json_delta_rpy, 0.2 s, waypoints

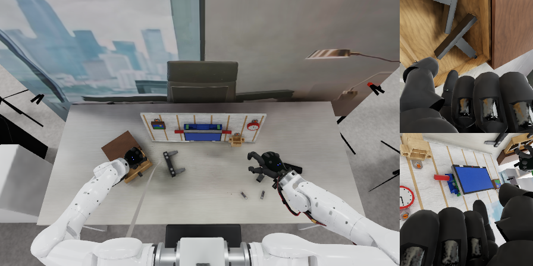R 359 -206 280, 6 85 -52, -99 -2 -15, 26, tips -19 -130 192, -9 -162 192, -19 -118 105, -9 -115 98, 5 -116 88. L 454 323 57, -2 1 -100, 91 -41 -3, 21, tips -16 142 197, -11 164 191, -13 122 113, 1 121 103, 13 122 91. Camera 22 -5 1233, 45 1 -89, -2 -100 -2

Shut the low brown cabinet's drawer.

{"right": {"rotation": {"roll": 0.0, "pitch": 0.0, "yaw": -0.1}, "grip": 0.29, "index": {"index_x": 0.1, "index_y": 0.1, "index_z": -0.1}}, "left": {"position": {"x": -14.5, "y": -3.9, "z": 16.4}, "rotation": {"roll": 1.5, "pitch": -1.5, "yaw": -5.5}, "grip": 0.32, "thumb": {"thumb_x": -2.6, "thumb_y": -2.8, "thumb_z": 1.3}, "index": {"index_x": -1.7, "index_y": 2.6, "index_z": 1.5}, "ring": {"ring_x": -0.2, "ring_y": 0.1, "ring_z": -0.2}, "little": {"little_x": -0.1, "little_y": 0.1, "little_z": -0.1}}}
